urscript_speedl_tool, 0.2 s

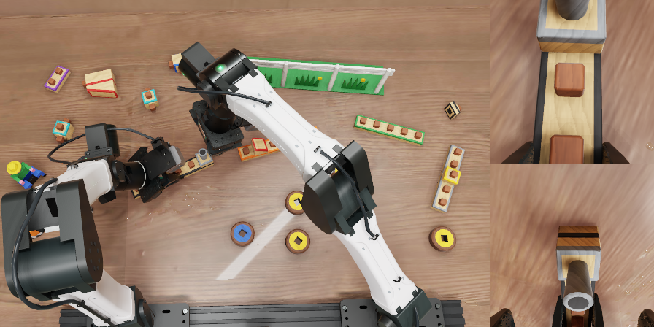R -72 804 332, -24 97 -9, 43 2 -90, 59. L -158 886 291, 63 71 30, 42 1 -91, 31. Camera 903, 0 94 33, 100 0 0

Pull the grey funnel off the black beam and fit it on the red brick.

speedl(in_tool([0.004, -0.001, 0.003, 0.00, 0.00, 0.00]), a=5) # right
rq_move(99) # right
speedl(in_tool([0.000, 0.000, 0.000, 0.00, 0.00, 0.00]), a=5) # left
rq_move(255) # left
